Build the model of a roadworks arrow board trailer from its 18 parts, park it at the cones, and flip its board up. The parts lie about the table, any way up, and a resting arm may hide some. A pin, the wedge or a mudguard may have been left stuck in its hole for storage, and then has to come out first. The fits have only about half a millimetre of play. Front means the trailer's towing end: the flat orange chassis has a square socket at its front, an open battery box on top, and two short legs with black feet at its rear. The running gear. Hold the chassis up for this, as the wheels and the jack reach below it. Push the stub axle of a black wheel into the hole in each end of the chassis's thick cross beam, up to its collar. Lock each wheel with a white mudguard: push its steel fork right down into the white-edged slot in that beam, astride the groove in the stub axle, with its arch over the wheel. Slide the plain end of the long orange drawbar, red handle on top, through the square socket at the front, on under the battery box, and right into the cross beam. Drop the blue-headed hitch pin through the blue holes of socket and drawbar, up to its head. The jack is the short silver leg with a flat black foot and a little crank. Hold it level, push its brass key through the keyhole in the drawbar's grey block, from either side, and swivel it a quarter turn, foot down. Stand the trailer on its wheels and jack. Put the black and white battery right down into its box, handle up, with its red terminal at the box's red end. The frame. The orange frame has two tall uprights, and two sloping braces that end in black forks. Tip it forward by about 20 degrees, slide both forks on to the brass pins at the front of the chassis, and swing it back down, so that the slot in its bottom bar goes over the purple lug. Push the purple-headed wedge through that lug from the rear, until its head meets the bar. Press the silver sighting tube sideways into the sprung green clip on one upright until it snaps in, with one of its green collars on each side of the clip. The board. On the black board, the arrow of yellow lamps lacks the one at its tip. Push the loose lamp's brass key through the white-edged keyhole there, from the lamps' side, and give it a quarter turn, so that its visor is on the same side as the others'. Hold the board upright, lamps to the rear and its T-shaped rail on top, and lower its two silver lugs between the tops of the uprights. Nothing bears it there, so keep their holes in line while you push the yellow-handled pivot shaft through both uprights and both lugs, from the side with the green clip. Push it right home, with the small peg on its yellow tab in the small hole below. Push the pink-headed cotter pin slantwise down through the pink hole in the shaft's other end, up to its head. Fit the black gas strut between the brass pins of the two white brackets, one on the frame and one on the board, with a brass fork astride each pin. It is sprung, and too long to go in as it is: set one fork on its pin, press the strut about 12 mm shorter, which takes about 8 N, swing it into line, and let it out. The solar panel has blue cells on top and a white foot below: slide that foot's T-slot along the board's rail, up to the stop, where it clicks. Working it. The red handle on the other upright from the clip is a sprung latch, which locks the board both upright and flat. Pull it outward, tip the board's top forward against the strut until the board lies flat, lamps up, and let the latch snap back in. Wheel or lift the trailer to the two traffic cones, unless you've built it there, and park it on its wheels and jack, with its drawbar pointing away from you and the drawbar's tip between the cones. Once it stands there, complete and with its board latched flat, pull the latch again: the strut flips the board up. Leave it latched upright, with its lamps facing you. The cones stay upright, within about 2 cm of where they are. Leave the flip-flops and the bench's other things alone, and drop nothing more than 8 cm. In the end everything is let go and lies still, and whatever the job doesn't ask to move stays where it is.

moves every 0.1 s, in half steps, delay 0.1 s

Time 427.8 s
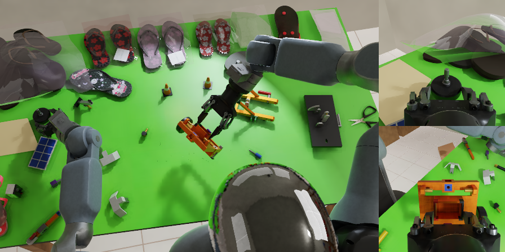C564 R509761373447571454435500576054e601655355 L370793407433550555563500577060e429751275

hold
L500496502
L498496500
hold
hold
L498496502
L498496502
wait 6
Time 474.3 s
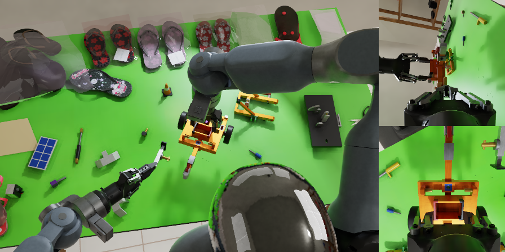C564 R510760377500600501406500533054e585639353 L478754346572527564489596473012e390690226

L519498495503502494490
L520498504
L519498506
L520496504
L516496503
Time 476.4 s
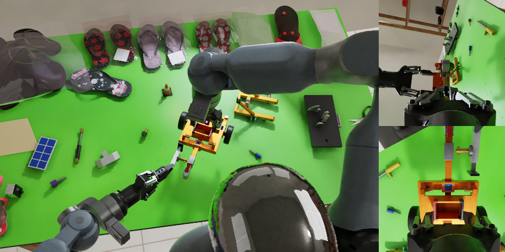C564 R510760377500600500406500533054e587642354 L488754346573523564491596475012e392699226

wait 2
L504500499
L509500496
L509498496
L509498498
L511502496
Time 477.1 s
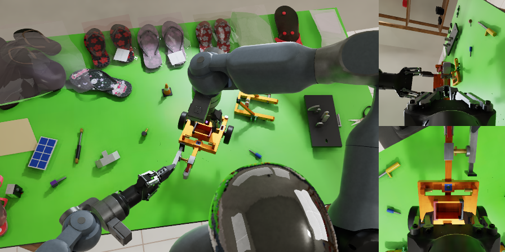C564 R510760377500600500406500533054e587642354 L490754346573523564491596475012e392700225

L509500498
L504500499
hold
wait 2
L507500497
L511500494
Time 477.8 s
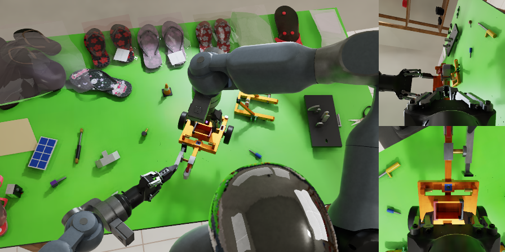C564 R510760377500600500406500533054e587642354 L491754345573523564491596475012e393701225

L509498496
L509500496
L511500496
L511500496
L509500496
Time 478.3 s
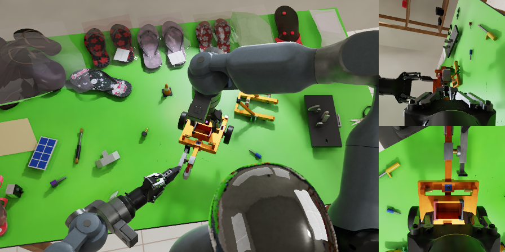C564 R510760377500600500406500533054e587642354 L494754344573523564491596475012e393703224

L511500496
L509500496
L505498497
hold
hold
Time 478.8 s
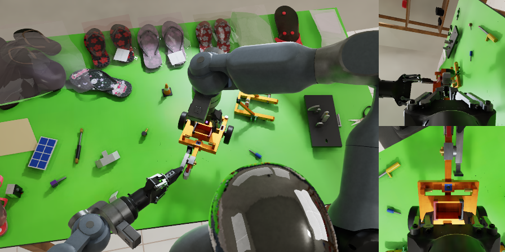C564 R510760377500600500406500533054e587642354 L495754344573523564491596475012e393702225

hold
L500500498
L498498500
L500496502485500503490
L500492502472498509490
L501488504469500515490
L504488503469502513490
L503488505471502513490
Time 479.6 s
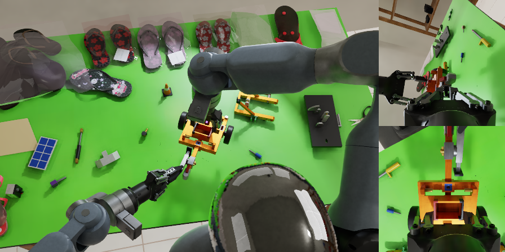C564 R510760377500600500406500533054e587642354 L495753344570543557485587453012e390699231

L501490506469500513490
L502490509469500513490
L502490509469502513490
L502490511470500511490
L502490513470500511490
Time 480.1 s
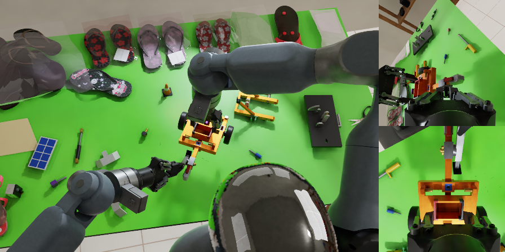C564 R510760376500600500406500533054e587642354 L496751345564566540476566429012e392711245

L502490513469500513490
L502492513469500513490
L501492514468500510490
L501494514468500510490
L503494517468498510490e509472605
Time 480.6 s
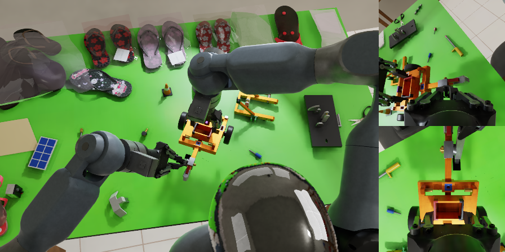C564 R510760376500600500406500533054e587642354 L496749346556581517470539413012e397719271

L503496517467498512490e506456601
L501496516467500512490
L501496516467500512490
L501498516467498512490e497398583
L499498516467498512490
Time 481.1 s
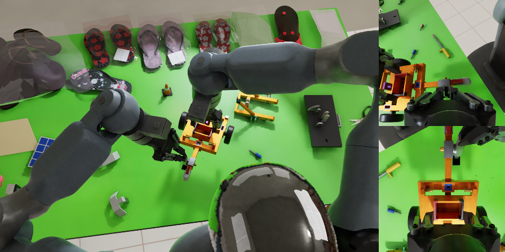C564 R511760376500600500406500533054e587642354 L497749348547588491468508406012e399706295

L499498516467498512490
L501498516467498512490
L500498512482498509490
L500498512482500509490
L500500510472500509490e540408556
